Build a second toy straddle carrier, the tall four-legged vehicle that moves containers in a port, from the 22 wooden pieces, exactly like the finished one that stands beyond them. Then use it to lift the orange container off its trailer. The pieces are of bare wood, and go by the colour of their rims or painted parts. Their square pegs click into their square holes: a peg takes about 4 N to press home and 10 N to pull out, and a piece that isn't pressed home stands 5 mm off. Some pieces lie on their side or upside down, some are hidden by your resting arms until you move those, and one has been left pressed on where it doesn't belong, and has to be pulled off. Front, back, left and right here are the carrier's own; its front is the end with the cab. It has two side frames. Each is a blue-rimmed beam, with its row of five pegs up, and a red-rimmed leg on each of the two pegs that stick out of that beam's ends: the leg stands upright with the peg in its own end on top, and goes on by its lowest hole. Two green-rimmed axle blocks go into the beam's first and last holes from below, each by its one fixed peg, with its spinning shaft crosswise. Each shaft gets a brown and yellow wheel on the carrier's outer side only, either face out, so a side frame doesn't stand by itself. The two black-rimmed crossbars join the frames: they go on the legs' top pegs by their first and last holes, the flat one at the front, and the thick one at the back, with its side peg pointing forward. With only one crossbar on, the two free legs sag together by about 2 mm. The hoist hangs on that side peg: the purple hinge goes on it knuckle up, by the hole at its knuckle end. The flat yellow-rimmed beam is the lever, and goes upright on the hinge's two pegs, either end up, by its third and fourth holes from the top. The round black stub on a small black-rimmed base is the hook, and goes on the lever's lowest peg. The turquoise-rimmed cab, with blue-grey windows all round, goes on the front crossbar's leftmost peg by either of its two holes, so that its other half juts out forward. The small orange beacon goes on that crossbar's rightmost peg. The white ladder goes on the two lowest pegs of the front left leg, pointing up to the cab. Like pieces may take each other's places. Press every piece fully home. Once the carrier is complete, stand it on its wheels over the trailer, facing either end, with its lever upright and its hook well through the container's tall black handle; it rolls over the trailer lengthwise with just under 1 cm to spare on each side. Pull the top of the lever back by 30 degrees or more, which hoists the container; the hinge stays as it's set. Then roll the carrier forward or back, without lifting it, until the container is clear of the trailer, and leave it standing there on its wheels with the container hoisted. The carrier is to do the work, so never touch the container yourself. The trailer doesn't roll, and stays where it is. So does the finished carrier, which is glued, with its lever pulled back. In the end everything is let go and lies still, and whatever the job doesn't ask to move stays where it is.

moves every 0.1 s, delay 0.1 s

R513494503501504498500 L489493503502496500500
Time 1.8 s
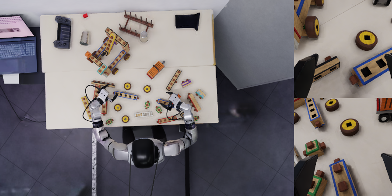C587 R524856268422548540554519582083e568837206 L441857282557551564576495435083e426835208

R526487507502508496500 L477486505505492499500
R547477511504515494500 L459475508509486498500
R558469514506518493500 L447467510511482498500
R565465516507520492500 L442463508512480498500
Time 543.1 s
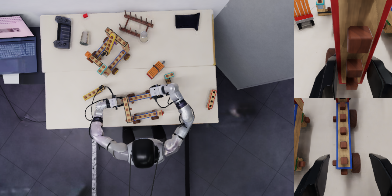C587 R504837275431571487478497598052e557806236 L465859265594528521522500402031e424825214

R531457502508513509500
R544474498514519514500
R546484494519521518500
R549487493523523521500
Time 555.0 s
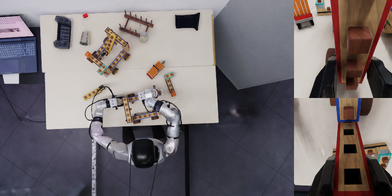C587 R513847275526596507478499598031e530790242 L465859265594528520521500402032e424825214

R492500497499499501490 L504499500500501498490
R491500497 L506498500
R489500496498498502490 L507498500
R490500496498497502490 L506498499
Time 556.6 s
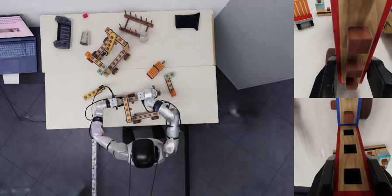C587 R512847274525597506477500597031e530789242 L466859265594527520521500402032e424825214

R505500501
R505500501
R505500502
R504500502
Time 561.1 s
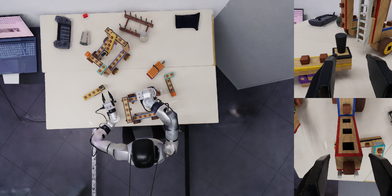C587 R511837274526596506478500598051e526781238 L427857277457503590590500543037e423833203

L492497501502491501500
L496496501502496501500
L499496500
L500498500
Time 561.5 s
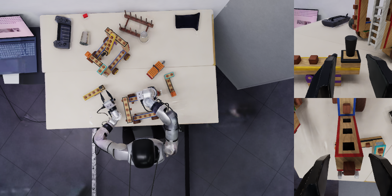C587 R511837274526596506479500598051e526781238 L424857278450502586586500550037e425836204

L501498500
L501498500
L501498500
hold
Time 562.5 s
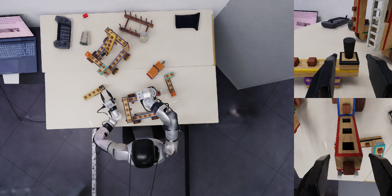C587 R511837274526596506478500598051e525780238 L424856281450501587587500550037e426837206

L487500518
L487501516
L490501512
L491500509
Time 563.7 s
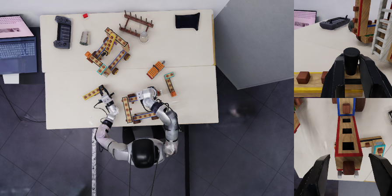C587 R511837274526596506478500598051e527779237 L420857286450502587587499550017e427836209

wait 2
R498490498502501508500 L499492500
R497481498505503516500 L500485500
R493468494507505527500 L498471500501502504490
R489461492508505534500 L495461500502504508490
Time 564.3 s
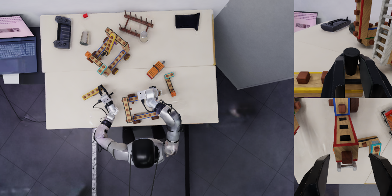C587 R511831275510599511484490598051e534777235 L419852287451501587587501549017e425832208

R487456492509505538500 L485448499503508520490
R484456493510505539500 L479440499504512529490
R482456495510505539500 L485438500505515536490
R481455496511504539500 L497442501505516537490
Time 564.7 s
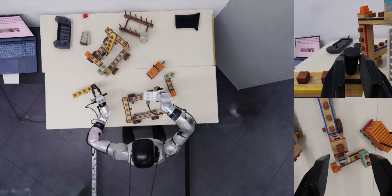C587 R508812274461588528507472596051e553775227 L411829287467481593587532537017e418820204

R480456497511504539500 L512449501505516538490
R481455498511504540500 L520453499505515539490
R480455498511504540500 L532458499505515540490
R479453499511504540500 L539462499505514540490
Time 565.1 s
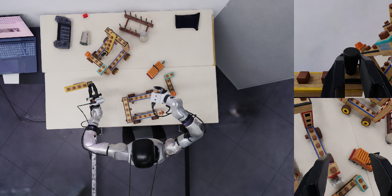C587 R505799275433561542527468591051e562779221 L418813287495468594573564526017e416812201

R479454500512505540500 L548467500505514540490
R480453501512505540500e514519496 L555471500504514539490
R481453502513505541500e509519501 L562475500504513538490
R481450502514506541500 L567478500505512537490
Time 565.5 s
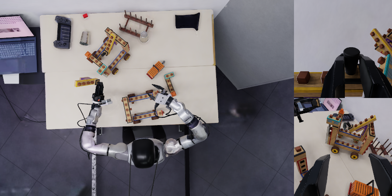C587 R500788278418520554549476583051e567784219 L437802287529468590540590519017e416807202

R482449500515505538500 L571483500505511534490
R484456501512505535500 L572486501505510530490
R489468501509503527500 L572492501505509526490
R493474500507502520500 L571495502505507524490
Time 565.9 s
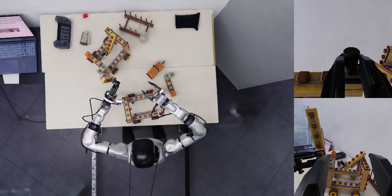C587 R494774280423479560563488577051e567789223 L465797287554480582506598520017e418806209

R498484498505501511500 L563498502504505521490
R499490497503500505500e499509505 L556498502503504518490e519506532
R500495497e501508503 L539498503503502513490e516505524
R499495496 L527495503503501509490
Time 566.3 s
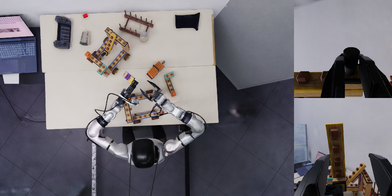C587 R493772280426472561565492575051e566791226 L488799287565493576485596522017e423807219

R499492495 L511490503504500504490
R499496497 L503494503
R499497497 L498497502
R499498498 L500496501
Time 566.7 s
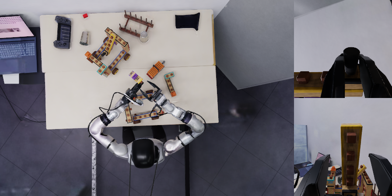C587 R493770279426470560565491575051e566792227 L490797288565494575481595524017e426807222

L500495501
L499495501
L499496501
L500496500
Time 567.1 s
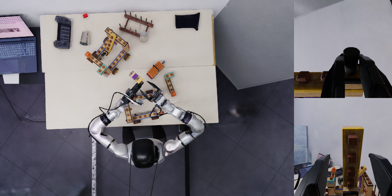C587 R493770279426469560565491576051e566792227 L490797288565494576481595524017e426807222

L500496500
L500498500
hold
hold
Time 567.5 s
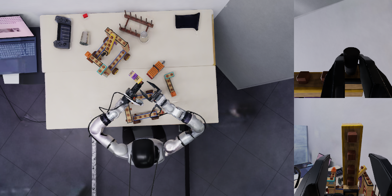C587 R493770279426470560565491576051e565792227 L490796288565493576481595525017e426807222

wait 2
R499500503
R497499506499501501500
R492496511
R488493514
R488492516
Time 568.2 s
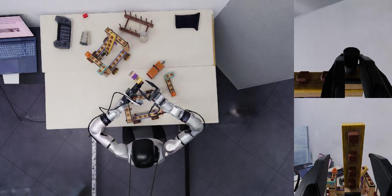C587 R489769281426469560564493576051e563792230 L490796288565493576481595525017e426807222

R491493516
R494495512
R496496508e492505508
R498497505501501499460e496505505
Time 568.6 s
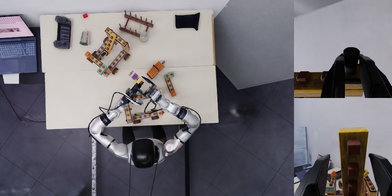C587 R486769286426471561565493576044e559792233 L490796288565493576481595525017e426807222

R500494502502501500460
R502493500502501500463
R501495498502500500470
R501496498501500500470
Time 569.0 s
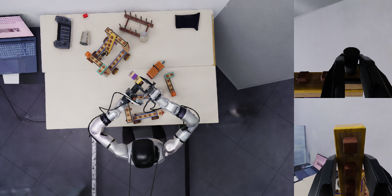C587 R486768287427471562566493575031e558793234 L490796288565492575482595526017e426807222

R501495499501500501470
R501496499
R501496499
R501496499
R500496499
R500497499
R500497499
R500497499
R500497499
R500498499
R500498499
R500498499
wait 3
L500501500500500500520
L500501500500500500520
L500501500500500500515
R499505502
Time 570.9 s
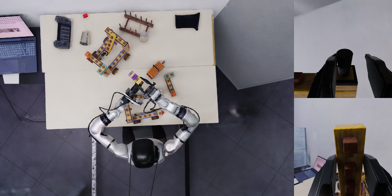C587 R486766286427468561566493575031e558793234 L490796288565492576481595525035e426807222

R499505502
R500505502
R500505502
R500504501 L495500494
R500503502 L489500488
R500503502 L480500478499500500528
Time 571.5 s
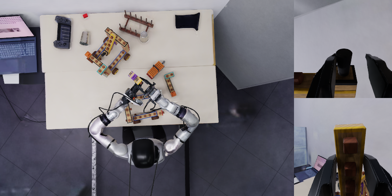C587 R485767285426470560565492576031e558793234 L488797286565493576481595526035e424807218

R502501502 L474498471499501499528
R501501501 L461490466498506497516
L452484464497510496500
L448491460493514494500
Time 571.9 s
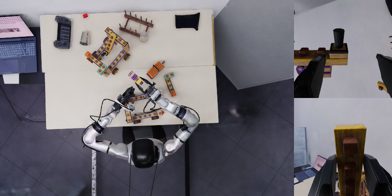C587 R486767286427469561566493575031e558793234 L470798275567498574481596521063e417801203

L450499457492516492500
L460516452490517491500
L466530451489517491500
L482547454488516492500
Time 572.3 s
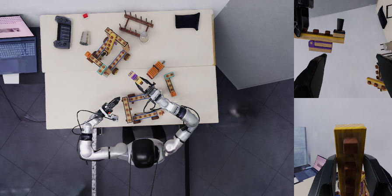C587 R486767286427469561566493575031e558793234 L456805259581499559492599512063e416796191

L493555458489514493500
L505555467491510495500
L513550473494508497500
L514537483497505498500
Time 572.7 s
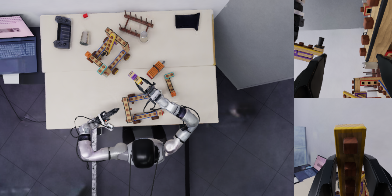C587 R486767286427470561566493575031e558793234 L458824247588501548498600501063e415798191

L511527488498503498500
L505514494
L501506498
hold
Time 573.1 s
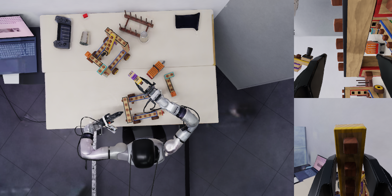C587 R486767286427470561566493575031e558793234 L460829245589501546499600501063e415800192

hold
hold
L502500501
L506500502
L513500505
